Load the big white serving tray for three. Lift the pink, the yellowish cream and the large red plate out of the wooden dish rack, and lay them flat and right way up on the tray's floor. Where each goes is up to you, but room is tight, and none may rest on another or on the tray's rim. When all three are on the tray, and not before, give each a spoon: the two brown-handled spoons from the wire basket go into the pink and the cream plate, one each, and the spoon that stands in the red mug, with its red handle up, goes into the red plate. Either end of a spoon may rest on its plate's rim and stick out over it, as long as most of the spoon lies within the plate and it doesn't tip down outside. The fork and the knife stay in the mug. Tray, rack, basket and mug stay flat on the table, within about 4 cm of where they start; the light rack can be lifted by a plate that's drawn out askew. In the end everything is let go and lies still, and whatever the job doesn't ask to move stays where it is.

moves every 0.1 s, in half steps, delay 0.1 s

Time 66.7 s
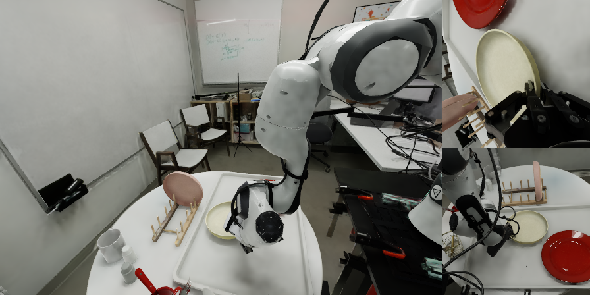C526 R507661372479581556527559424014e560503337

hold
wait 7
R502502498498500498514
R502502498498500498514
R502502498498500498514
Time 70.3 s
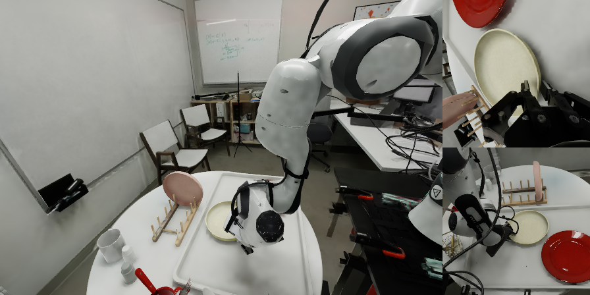C526 R507659370479581555528559424028e561499336

R492366483502514512500
R467352517505524523500
R433368561508536537506
R413392592510544547506
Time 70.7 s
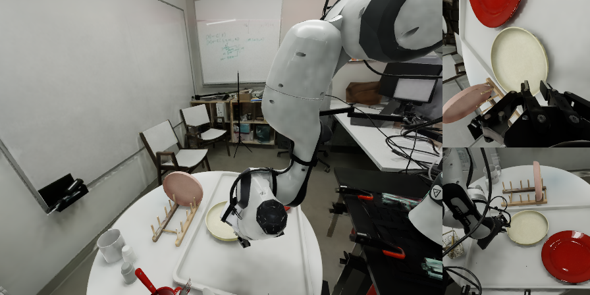C526 R501639370476577559516564424029e565488334

R400416609509550553508
R387434615507552556500
R377444615508552558506
R369450617508552558500
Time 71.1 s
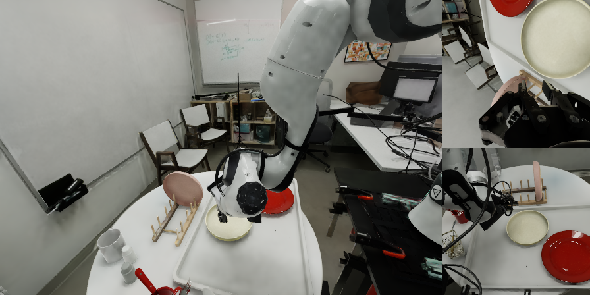C526 R486622387472564571479568430037e567485336

R374462610507548554506
R378474603507544552500
R401490582505536542500
R422504565503528532500
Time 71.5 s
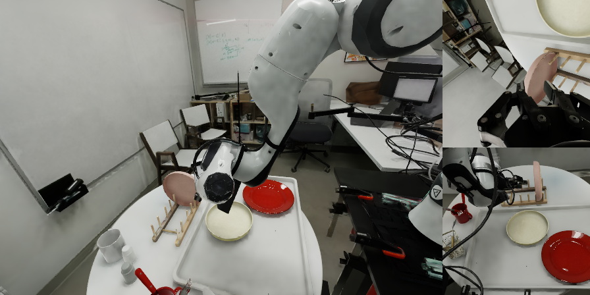C526 R470611402475553581447562442043e565490338

R447518542500518520500
R466526525499510513500
R480528514498506509500
R486528511499504506500
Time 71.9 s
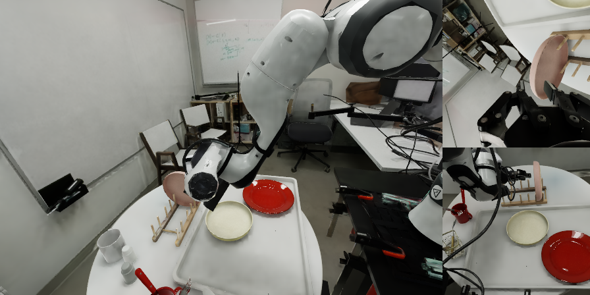C526 R465610406476551583440559446043e563495339

R490524510
R489524508
R491520508
R493516506
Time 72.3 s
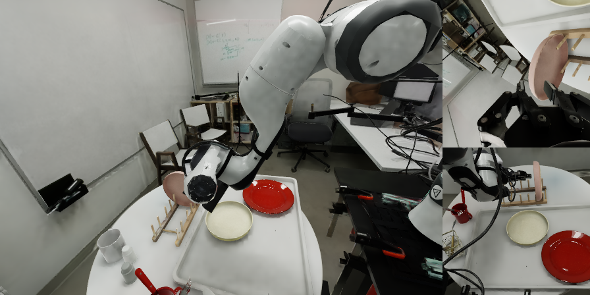C526 R464612407476550583438558447043e562497339

R496508503
hold
hold
R501498496
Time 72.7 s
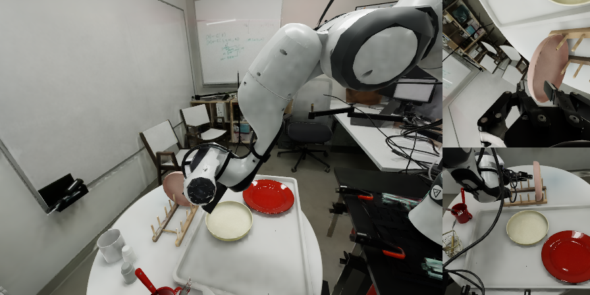C526 R464614408476550583438558447043e562499340

R501498496
R504498497
hold
R504498499
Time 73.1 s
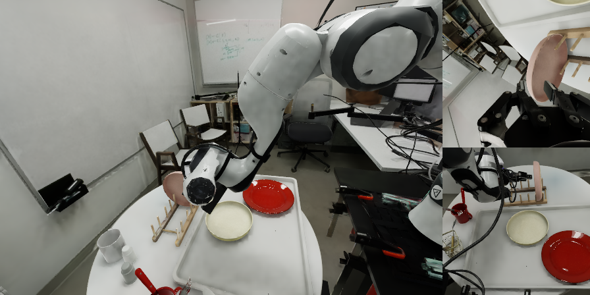C526 R464614408476550583437557447043e562499340

R504498499
R502496500
R502496500
R499504513
R495512526
R489524547
R480536563
R473548569
R469554566
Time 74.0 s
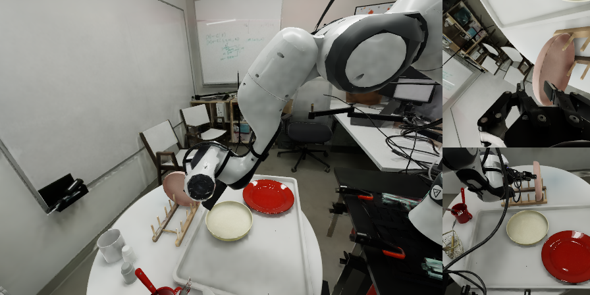C526 R464615415478550584436557449043e561502343

R466550554500494498500
R464544544500494498500
R468532525500494498500
R471524510500494498500
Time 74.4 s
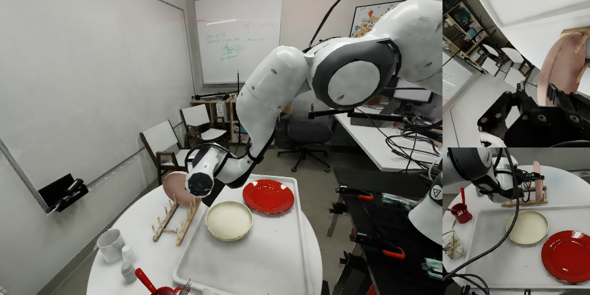C526 R463620423478550584436557449043e561509348

R476518501500494498500
R479516496500494498500
R483514495500494498460
R485514495498494498460
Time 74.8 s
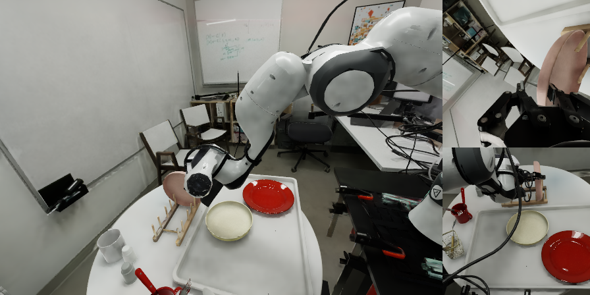C526 R461621424478550584436558449041e560511348

R489512496500496498460
R492508500500496498470
R496504503500498500479
R499500504500498500488
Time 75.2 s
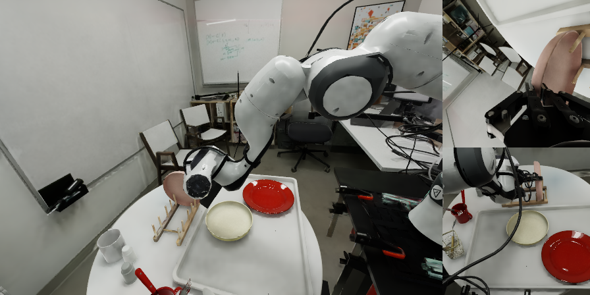C526 R459623423477551583438558447013e560513348

R500500502500500500488
R502500500500500500488
hold
hold
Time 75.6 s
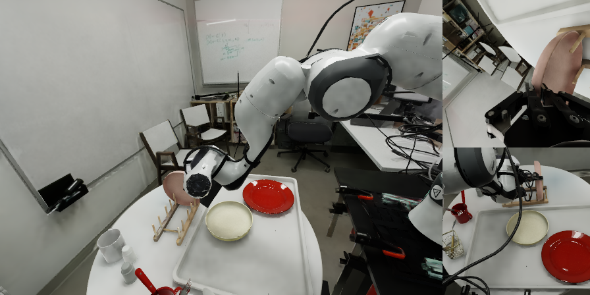C526 R459623424476551583438558447013e560513348

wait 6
R501498496504500501490
R500494492506502501490
R500492490510502500490
R500490488512502500490
R500486488516502499490
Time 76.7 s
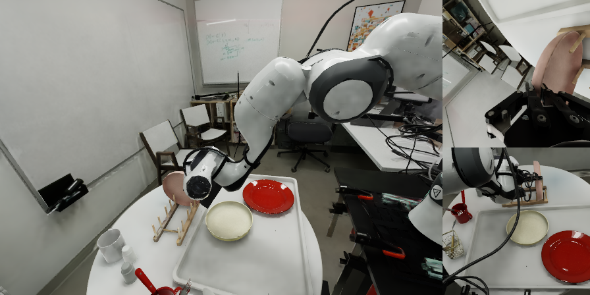C526 R459622422476549584439560448012e560514347

R500484488516502499490
R500470488520504498490
R498454488522504497490
R499428494520502498490
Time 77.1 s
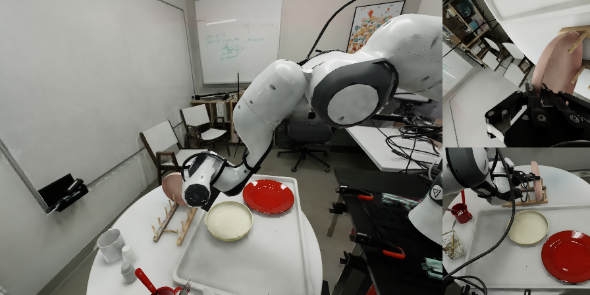C526 R459621420477543587440564452012e559514343

R500408500516502499490
R505390505512502500490
R511378506510504498490
R517386505507504496490
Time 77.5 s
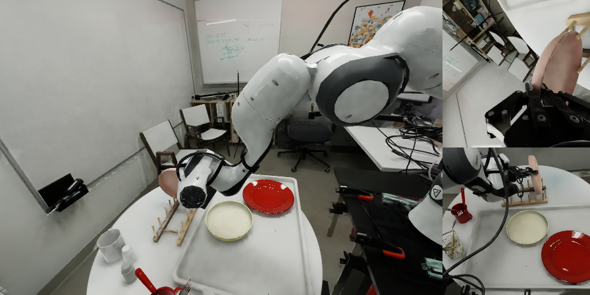C526 R456611420476538589439566456012e559510341

R521400502505504495490
R524432499505502493490
R526456499505502493490
R526474497505502493490
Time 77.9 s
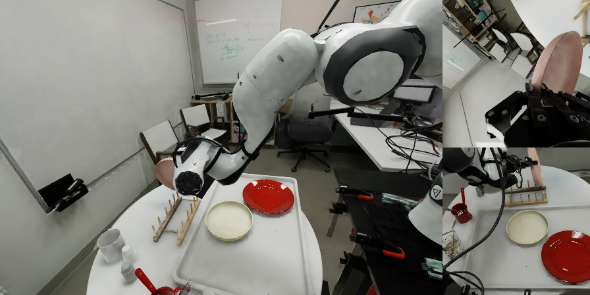C526 R456601420477537590439566457012e560503340

R522480497505502495490
R518478498505502495490
R515474501505502495490
R510474500
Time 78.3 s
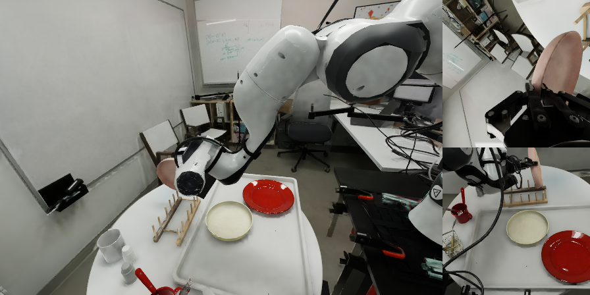C526 R458601420478537590439567458012e561501339

R506480499
R504490499
hold
R500504500
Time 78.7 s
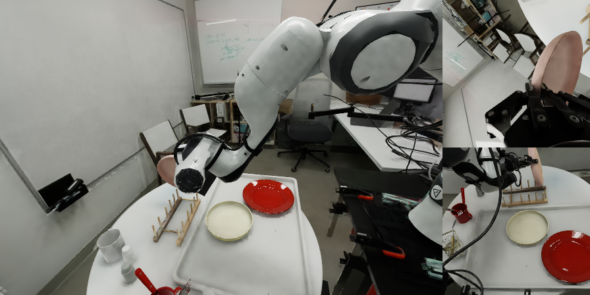C526 R459597420479536591440569459012e561499339

R498506498
R496504499
R496502499
R494502501
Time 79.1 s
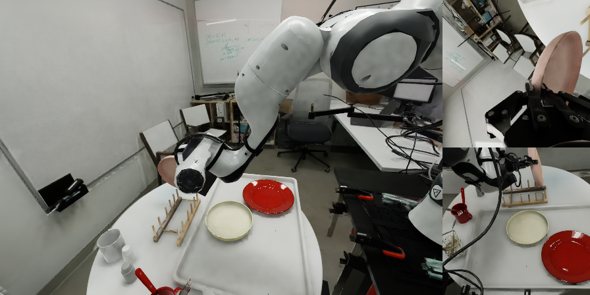C526 R459598419479536591440569459012e561499339

R496502503
R496502503
R497502505
R497502505
R507500486487500499490
R520498467476498495490
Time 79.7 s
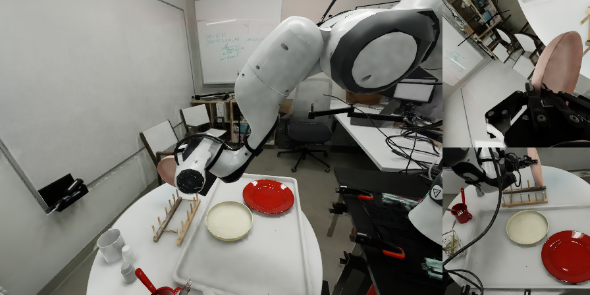C526 R459598419479536591441569458012e562497339

R543494432455494489490
R568488402435490483490
R587480380422488477490
R601472369415488475490
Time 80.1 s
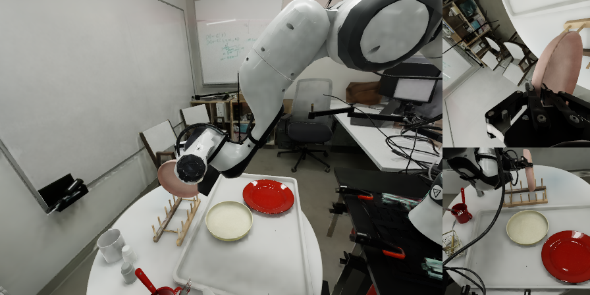C526 R463599409479558579447561441012e567488343

R614482368414484477490
R623498372414482479490
R631526383414480481490
R637548394417478483490
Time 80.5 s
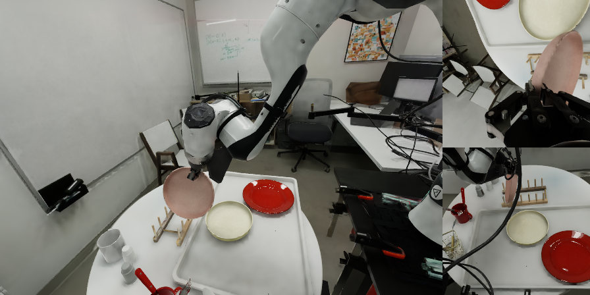C526 R477599390484588545460536416012e579473352

R638572408418476487490
R639586420421476492490
R634602435423476495490
R627614445426476499490
